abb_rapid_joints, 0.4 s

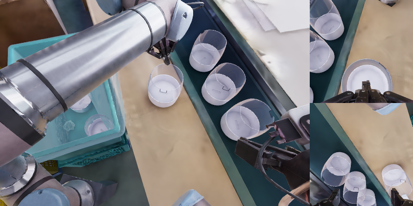R joints 60 -146 115 -84 -77 -28, 256 -193 415, 48 -1 -88, -2 100 -2, 88. L joints 66 -73 84 -97 -115 -66, 548 46 252, -23 -36 -91, -71 70 -10, 0. Camera 150 31 740, 41 3 -91, 22 -97 6
T_ROB_R: MoveAbsJ [59.8,-146.1,115.2,-83.8,-76.8,-28.2], vmax, fine, tool0;
T_ROB_R: g_MoveTo 87.5;
T_ROB_L: MoveAbsJ [65.9,-73.0,84.5,-96.9,-115.2,-66.4], vmax, fine, tool0;
T_ROB_L: g_MoveTo 0.0;

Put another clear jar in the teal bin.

T_ROB_R: g_MoveTo 87.6;
T_ROB_L: MoveAbsJ [65.5,-70.7,88.3,-110.9,-114.8,-85.2], vmax, fine, tool0;
